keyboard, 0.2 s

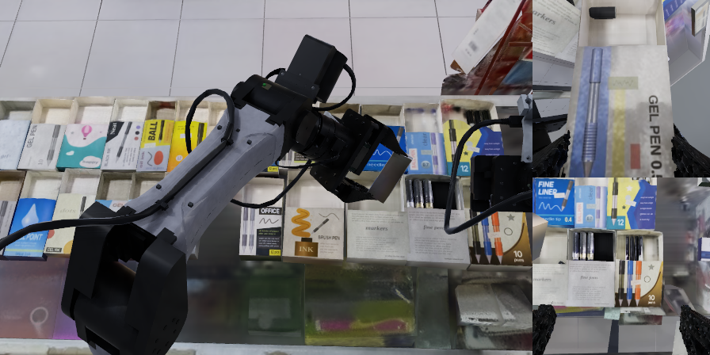R 288 640 322, 3 90 44, 100 0 -6, 94. L 130 650 351, 77 63 -10, 53 -54 65, 63. Camera 846, -5 88 47, 100 5 0

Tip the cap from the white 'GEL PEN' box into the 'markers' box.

L> a11 f5 w13 k6 q2 l5 x6
